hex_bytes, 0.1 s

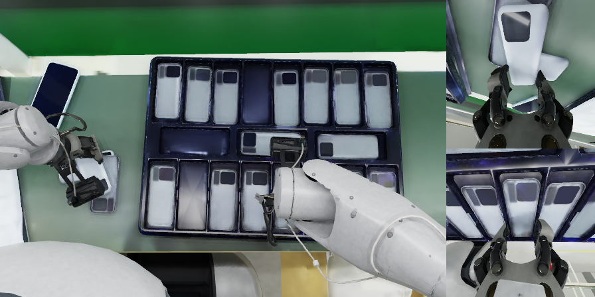R 113 845 49, -1 100 1, 100 1 -4, 55. L -332 880 157, 13 99 3, -91 14 -40, 52. Camera 900, -3 98 19, 100 3 0

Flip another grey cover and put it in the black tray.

7F77F779C80E7F87FA8138077EE79B800800800A56
